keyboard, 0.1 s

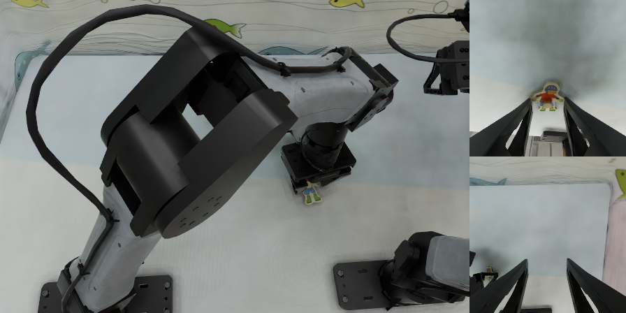R 353 428 314, -1 96 29, 100 0 4, 58. L 149 557 191, 4 97 -22, 96 2 28, 48. Camera 574, 3 92 40, 100 -3 0

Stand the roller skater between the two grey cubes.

L> a6 r13 w6 i3 e1 j1 x7
